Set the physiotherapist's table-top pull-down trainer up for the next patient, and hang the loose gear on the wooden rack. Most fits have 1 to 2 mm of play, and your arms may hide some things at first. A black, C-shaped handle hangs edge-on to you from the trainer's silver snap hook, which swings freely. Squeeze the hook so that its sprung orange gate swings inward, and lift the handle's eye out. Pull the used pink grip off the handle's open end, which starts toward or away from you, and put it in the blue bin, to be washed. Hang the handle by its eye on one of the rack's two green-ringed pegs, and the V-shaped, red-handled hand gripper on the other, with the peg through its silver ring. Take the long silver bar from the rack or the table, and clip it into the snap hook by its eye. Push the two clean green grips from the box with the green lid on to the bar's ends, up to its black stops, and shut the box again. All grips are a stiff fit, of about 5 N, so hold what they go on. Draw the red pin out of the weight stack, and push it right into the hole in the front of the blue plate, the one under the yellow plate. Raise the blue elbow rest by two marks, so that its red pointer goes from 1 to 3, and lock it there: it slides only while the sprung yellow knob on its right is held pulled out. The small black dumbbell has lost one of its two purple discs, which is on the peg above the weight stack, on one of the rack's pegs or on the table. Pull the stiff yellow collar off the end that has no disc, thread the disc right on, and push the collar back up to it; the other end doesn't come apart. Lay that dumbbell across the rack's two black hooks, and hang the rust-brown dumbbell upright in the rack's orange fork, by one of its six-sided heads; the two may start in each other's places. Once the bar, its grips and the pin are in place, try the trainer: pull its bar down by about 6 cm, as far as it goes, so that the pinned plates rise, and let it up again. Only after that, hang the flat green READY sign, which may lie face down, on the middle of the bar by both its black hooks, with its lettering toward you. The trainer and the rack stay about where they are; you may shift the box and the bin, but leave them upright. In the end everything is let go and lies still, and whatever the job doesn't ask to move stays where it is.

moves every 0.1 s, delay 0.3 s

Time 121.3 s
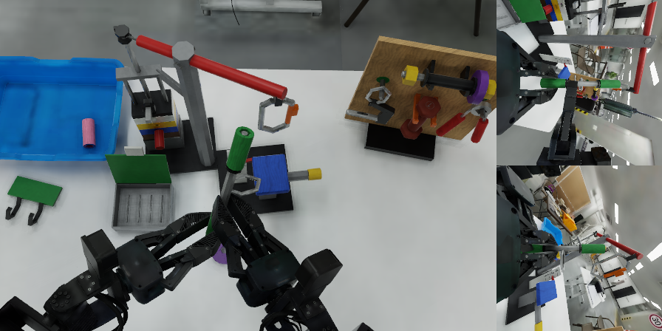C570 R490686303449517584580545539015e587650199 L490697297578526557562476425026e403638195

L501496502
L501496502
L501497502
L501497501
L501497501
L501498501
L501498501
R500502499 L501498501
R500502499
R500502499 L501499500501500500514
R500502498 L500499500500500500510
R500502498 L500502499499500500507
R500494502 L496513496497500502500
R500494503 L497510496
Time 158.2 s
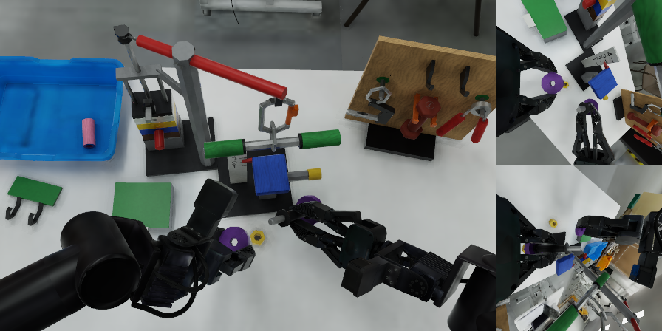C570 R521719306424543549520443580019e606640221 L499718294543583536583479449056e405636233

L520481507505497485490
L517490508503498491490
L513496505502499495490
L506498503
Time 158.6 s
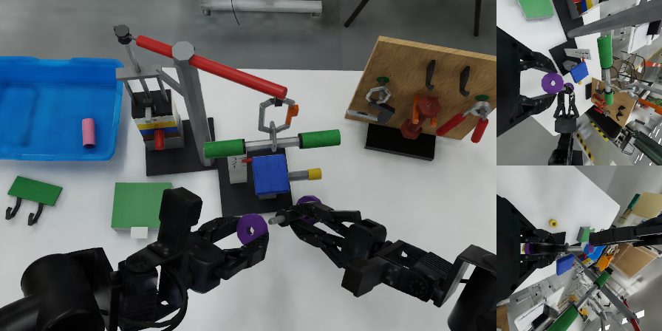C570 R521719306424543549520443580019e606640221 L506704296561564547578462450056e398634222

hold
hold
hold
hold
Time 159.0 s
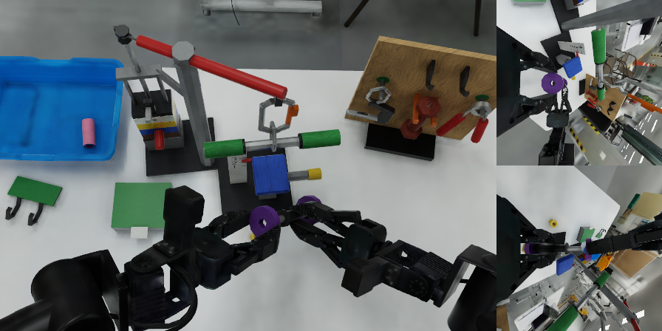C570 R521719306424543549520443580019e606640221 L510702298565558549576458450056e400637221

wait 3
L501502501
L503505501
L505506502
L506505502
L507506504
L508507505
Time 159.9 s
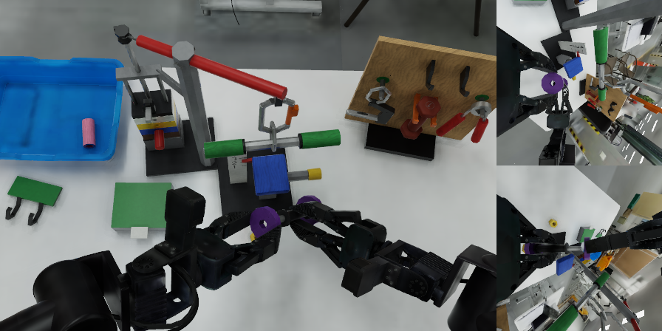C570 R521719306424543549520443580019e606640221 L511703298565558549576458450056e401637221

L510510507
L513513507
L511511506
L508508505
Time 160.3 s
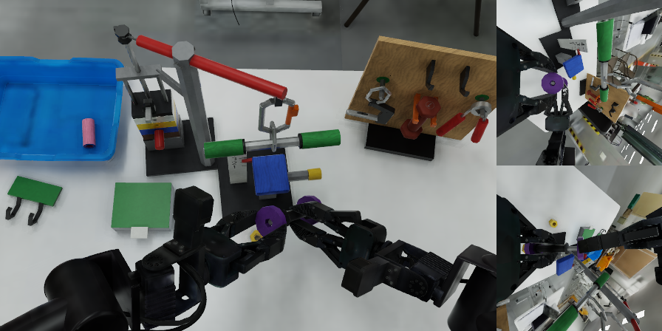C570 R521719306424543549520443580019e606640221 L513706299565558549576458450056e404640222

L505504503
L502501501
hold
hold
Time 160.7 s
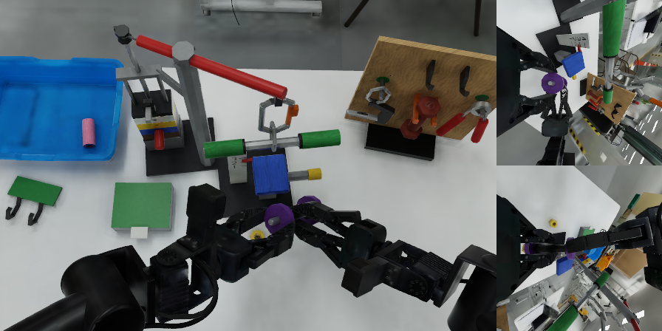C570 R521719306424543549520443580019e606640221 L517710301565558549576458450056e409642224

L500500500500501500514
L500500500500501500510
L500500500500500500508
hold
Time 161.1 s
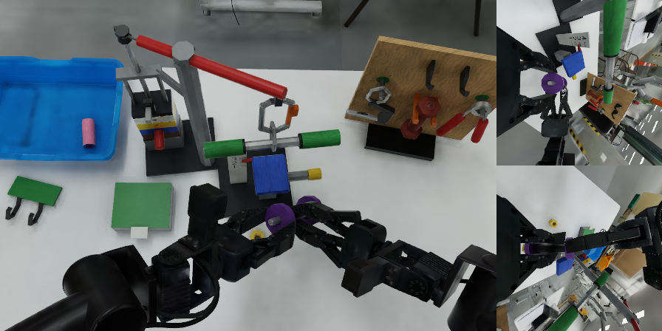C570 R521719306424543549520443580019e606640221 L517710301565558549575458450057e409643224

hold
hold
hold
L494495495500500500510
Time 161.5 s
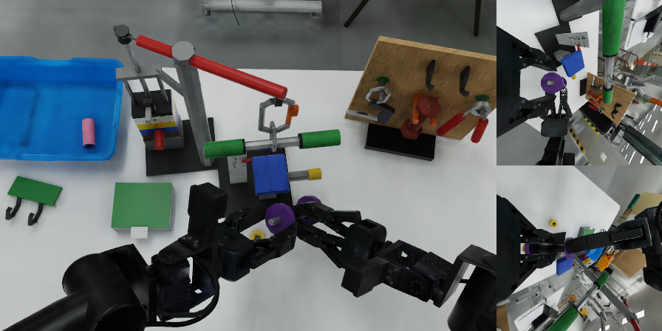C570 R521719306424543549520443580019e606640221 L517710301565558549575458449065e408642224

L488489490500500500510
L482494484500501503508
L480501481499501506500
L482525477497504515478
L486544476495506522477
L490552492494508527482
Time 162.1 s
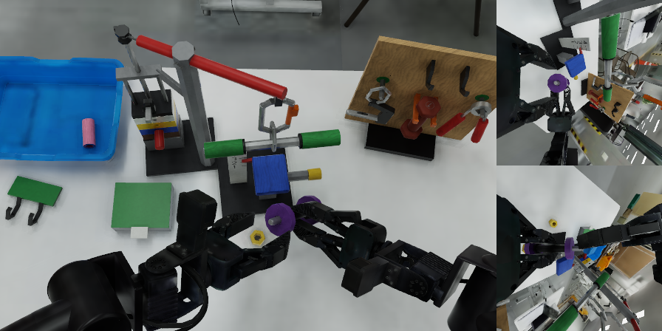C570 R521719306424543549520443580019e606640221 L511708296563561548577461449074e405640223

L493554508493510529493
L498540523494510524500
L501528527494508519500
L501516524497505513500e536504529
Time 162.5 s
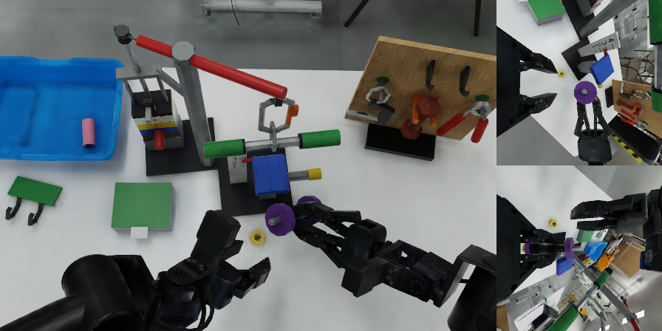C570 R521719306424543549520443580019e606640221 L504728289542583537581484444053e409641227

L503508517499503507500e525502518
L503504508499501503500
L501500505
L501499502
